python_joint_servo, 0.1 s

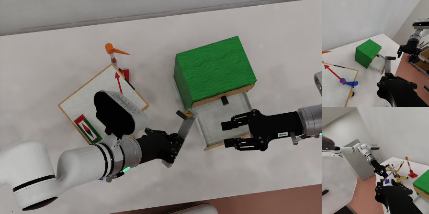R joints 21 59 33 70 -3 76 -103, 257 -149 281, 10 97 -24, 85 -21 -48, 37. L joints -55 -73 144 114 -69 -33 -34, 276 -44 239, 14 -68 -72, -79 -52 33, 12. Camera 171 13 935, 25 -6 -97, -23 -97 0
right.servo_j([0.368, 1.031, 0.571, 1.230, -0.044, 1.328, -1.802])
right.gripper.move(0.037)
left.servo_j([-0.958, -1.282, 2.519, 1.991, -1.200, -0.577, -0.592])
left.gripper.move(0.012)

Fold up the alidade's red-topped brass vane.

right.servo_j([0.265, 1.075, 0.549, 1.268, 0.009, 1.293, -1.786])
right.gripper.move(0.038)
left.servo_j([-0.777, -1.306, 2.462, 2.091, -0.956, -0.603, -0.798])
left.gripper.move(0.000)
